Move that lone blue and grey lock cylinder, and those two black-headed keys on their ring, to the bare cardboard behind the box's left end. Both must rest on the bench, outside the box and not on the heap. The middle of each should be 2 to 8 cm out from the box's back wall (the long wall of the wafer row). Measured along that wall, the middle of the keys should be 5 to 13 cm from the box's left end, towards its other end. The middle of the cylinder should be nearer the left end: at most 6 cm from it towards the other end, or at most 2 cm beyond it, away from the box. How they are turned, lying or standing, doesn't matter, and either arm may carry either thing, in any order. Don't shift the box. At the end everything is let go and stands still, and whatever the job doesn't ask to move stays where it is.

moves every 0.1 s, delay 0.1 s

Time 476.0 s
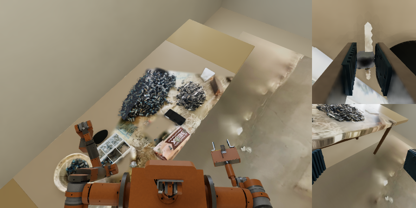C557 R607802369502536593595470510088e624783224 L378825369500600501498499600019e416792314

hold
hold
hold
hold
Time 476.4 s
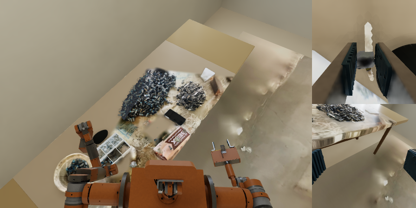C557 R607802369502536593595470510088e624783224 L378826369500600501498499600019e415792313

L500500500500500500514
L500500500500500500513
L500500500500500500509
hold
hold
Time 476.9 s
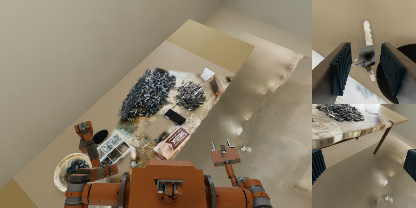C557 R607802369502536593595470510088e624783224 L378826369500600501498499600031e415792313

hold
L500492500
L500483500
L500471501
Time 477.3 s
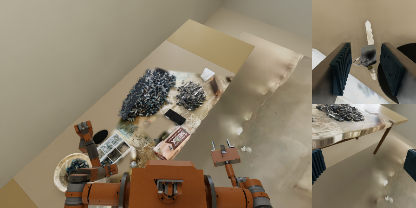C557 R607802369502536593595470510088e624783224 L378824368500600500498500600031e415791314

L500462501
L499471502
L499482502
L499491501
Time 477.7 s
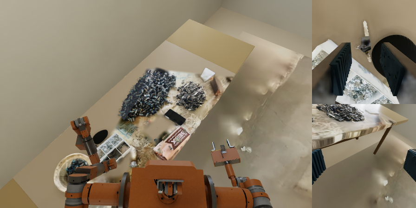C557 R607802369502536593595470510088e624783224 L378811369500600501498499600031e413788321

L499498500
hold
hold
hold
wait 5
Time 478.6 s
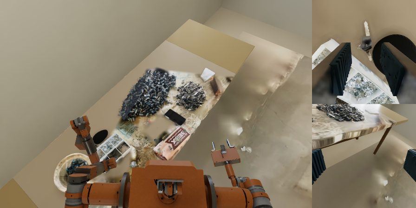C557 R607802369502536593595470510088e624783224 L378810368500600500498500600031e413788322

hold
hold
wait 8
L508500500499504500500
L516500501500508500500
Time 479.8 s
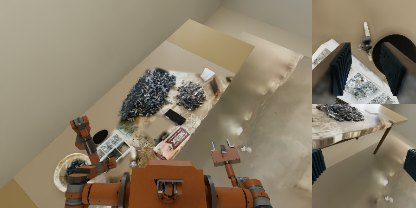C557 R607802369502536593595470510088e624783224 L378810369500600500499500600031e413788322

L532501501500516500500
L547501500500523500500
L556501500500527500500
L560501500499529500500
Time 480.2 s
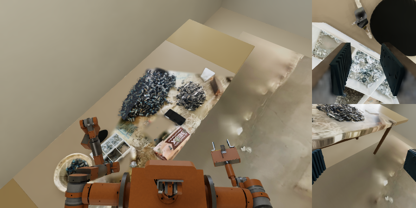C557 R607802369502536593595470510088e624783224 L394810369499600501527499596031e419790319

L562502500499530499506
L562502500500530499506
L561501500500530500500
L561501500500530500500
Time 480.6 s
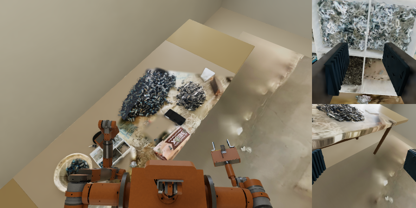C557 R607802369502536593595470510088e624783224 L420810369500600500567500574037e428791315

L561501500500530500500
L562500500500530500500
L561500500500530500506
L561500500500530500506
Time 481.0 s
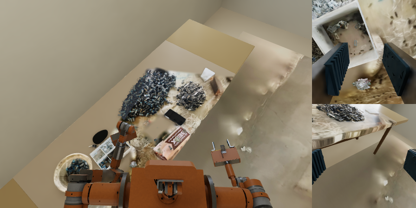C557 R607802369502536593595470510088e624783224 L447810368499600500593501536038e436791314

L561500500500530500500
L561500500500530500500
L561499500500530500500
L561499500500530500500
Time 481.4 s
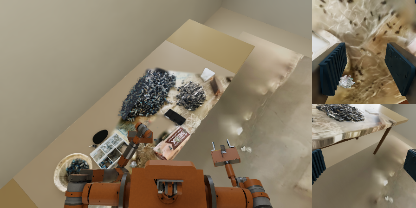C557 R607802369502536593595470510088e624783224 L474811367499600500599500490042e444787317

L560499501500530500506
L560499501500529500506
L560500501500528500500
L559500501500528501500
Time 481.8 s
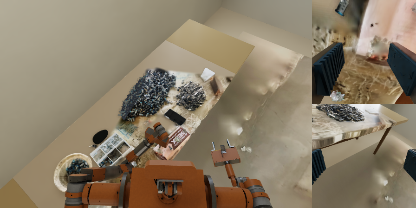C557 R607802369502536593595470510088e624783224 L501811366500600499584500446048e453781323

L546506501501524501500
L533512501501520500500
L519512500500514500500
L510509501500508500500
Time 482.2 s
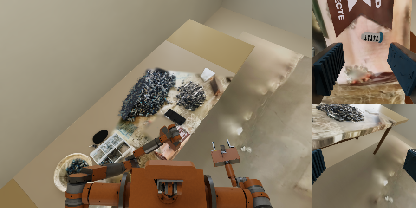C557 R607802369502536593595470510088e624783224 L519815366500600500561500421048e460774328

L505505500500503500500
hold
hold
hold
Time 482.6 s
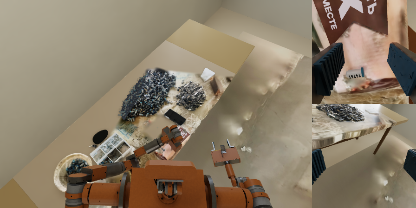C557 R607802369502536593595470510088e624783224 L521817366500600500557500418048e460773328

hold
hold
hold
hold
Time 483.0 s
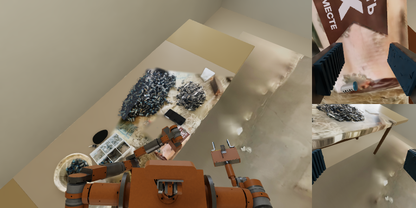C557 R607802369502536593595470510088e624783224 L521817366500600500557500418048e460773328

L493499499500497500500
L486498497500494500500
L476497493499490500505
L468496491499487500505
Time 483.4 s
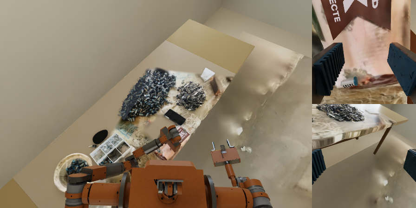C557 R607802369502536593595470510088e624783224 L517816365500600500562500422049e459775327

L476497494500490500500
L486499496500494500500
L494500498500497500500
hold
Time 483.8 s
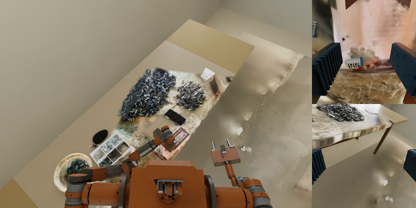C557 R607802369502536593595470510088e624783224 L509814363500600500572500430052e454780324

hold
hold
L494503498500498500500
L488506496500496500500
L481512493500494500500
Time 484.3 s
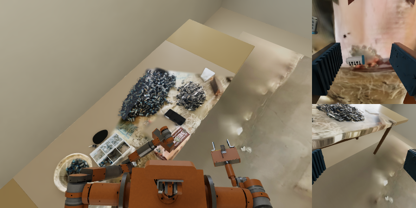C557 R607802369502536593595470510088e624783224 L507815363500600500574500432052e453781322

L475517491500492499500
L482520494500495500500
L493521497
L498514499
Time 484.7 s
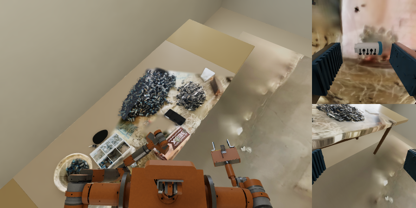C557 R607802369502536593595470510088e624783224 L499822360500600500579500439052e446786317

L499508499
L499504499500500500460e503502493
L500501500500500500460e504501494
L501501499499500499460
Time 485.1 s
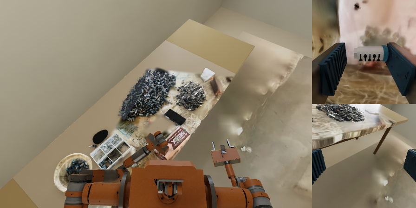C557 R607802369502536593595470510088e624783224 L498825361500600501579501439037e446787316

L500500500500500500469
L500500500500500500469
L500500500500500500469
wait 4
L495494500499499500490
L490488500499498500490
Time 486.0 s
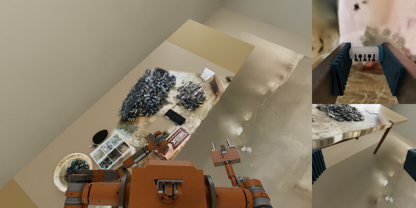C557 R607802369502536593595470510088e624783224 L498825360500600500579500439031e446787315

L476480500498496501490
L463474499496494501490
L451480500496493501490
L443488501497493501490
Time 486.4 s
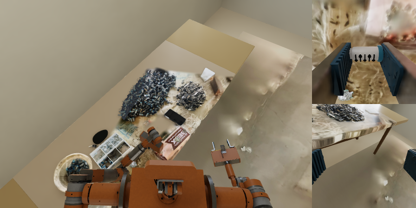C557 R607802369502536593595470510088e624783224 L485817360499600495583498445030e443788317

L440492501497493502490
L439493500496493502490
L439494500496493501490
L439494500496493501490
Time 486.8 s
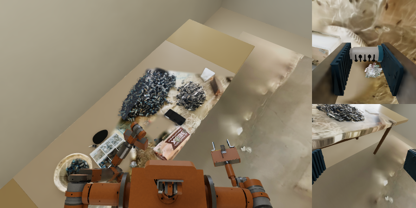C557 R607802369502536593595470510088e624783224 L459813360497599489589497454030e431790318

L437495499496493502490
L438495500496493502490
L438496500496492502490
L438497500496492502490
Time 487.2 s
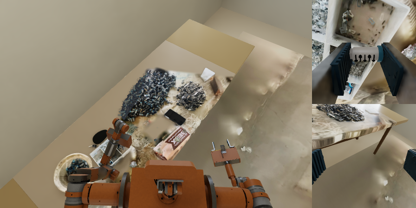C557 R607802369502536593595470510088e624783224 L432811360496598481593497464030e416790319

L438498500496493502490
L437499500496493502490
L437500499496493502490
L438499499496492502490
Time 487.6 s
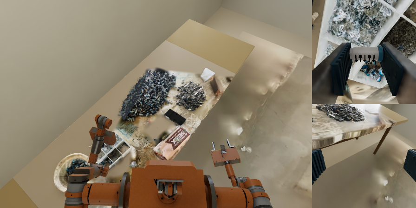C557 R607802369502536593595470510088e624783224 L405810361496597475597497474030e399788320

L438501499496493502490
L438503499496494502490e453486493
L451512498496493502490e463489490
L464521498497494502490
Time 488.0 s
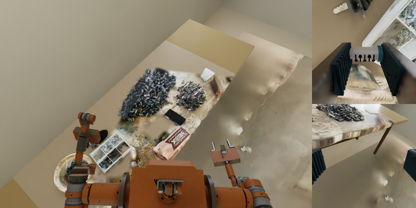C557 R607802369502536593595470510088e624783224 L379812361497595469599499485030e382783318

L479518498498496501490
L488512498498498501490
L495506500
hold
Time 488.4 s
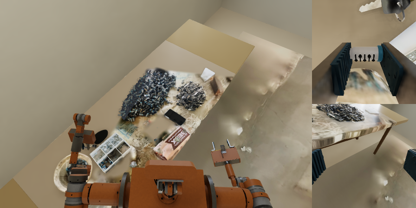C557 R607802369502536593595470510088e624783224 L371818361497594466599499490030e376782316

hold
hold
L500505500
L500509501
L501516499
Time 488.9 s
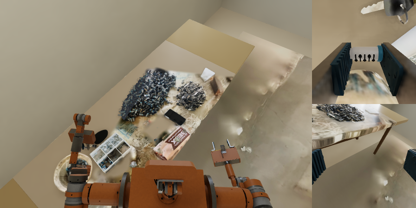C557 R607802369502536593595470510088e624783224 L371820361497594466599500490030e376782315

L501521498
L500518496
L500514495
L500509496
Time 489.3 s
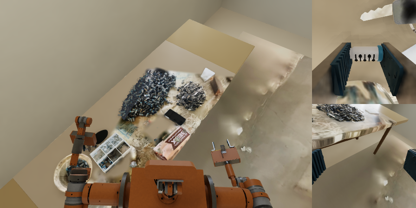C557 R607802369502536593595470510088e624783224 L371827360497594466599500490030e376783312

L500506497
L500503499
hold
hold
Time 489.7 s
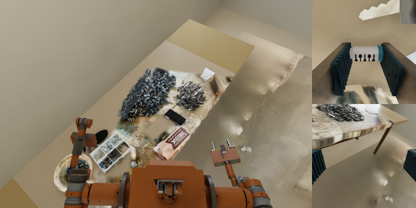C557 R607802369502536593595470510088e624783224 L371829359497594466599500490030e376784311

hold
L499500500500500500514
L500500499500500500511
L500500500500500500508
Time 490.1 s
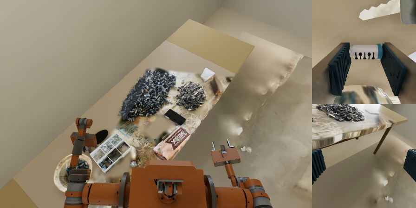C557 R607802369502536593595470510088e624783224 L371829359497594466599500490037e376784311

hold
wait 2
L500494501
L500488503
L501476508
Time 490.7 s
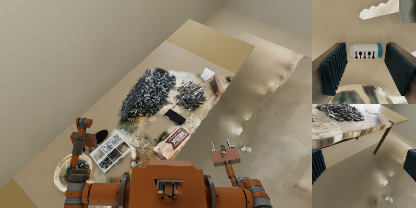C557 R607802369502536593595470510088e624783224 L371828360497594465599500489041e376783312

L501465511
L501464512
L501468511
L500478508
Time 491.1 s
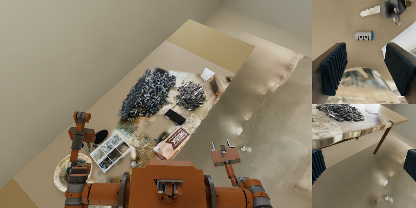C557 R607802369502536593595470510088e624783224 L371815363497594465599500489041e376780319

L500487505
L500494502
hold
hold
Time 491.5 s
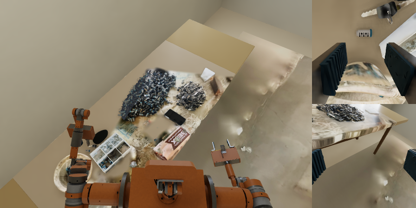C557 R607802369502536593595470510088e624783224 L371810365497594466599500489041e376778323

hold
hold
hold
hold
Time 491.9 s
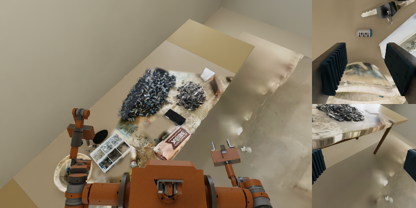C557 R607802369502536593595470510088e624783224 L371810365497594466599500489041e376778323

hold
hold
hold
hold
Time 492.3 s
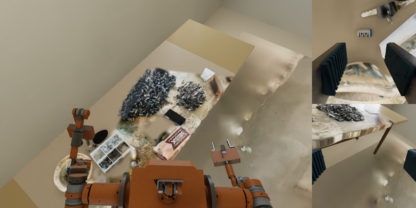C557 R607802369502536593595470510088e624783224 L371810365497594466599500489041e376778323

hold
hold
hold
hold
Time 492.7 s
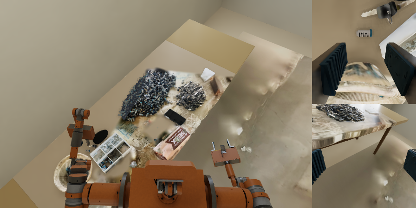C557 R607802369502536593595470510088e624783224 L371810365497594466599500489041e376778323

done
